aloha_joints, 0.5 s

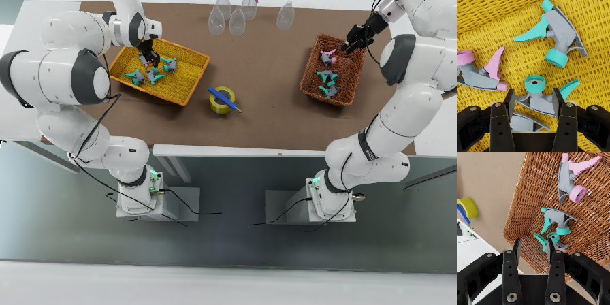R joints -13 15 -6 -103 28 89 -37, 514 -450 155, -29 56 -77, 11 -78 -61, 41. L joints -7 -5 -3 -137 -2 134 37, 483 386 77, -1 0 -100, -65 -76 1, 48. Camera -278 19 1054, 33 1 -94, 3 -100 0
[-0.129, -0.087, -0.055, -2.399, -0.028, 2.332, 0.647, 0.54, -0.227, 0.260, -0.106, -1.790, 0.486, 1.551, -0.649, 0.46]

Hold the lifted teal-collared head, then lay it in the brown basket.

[-0.129, -0.040, -0.058, -2.427, -0.025, 2.407, 0.643, 0.54, -0.227, 0.260, -0.106, -1.790, 0.486, 1.551, -0.649, 0.46]
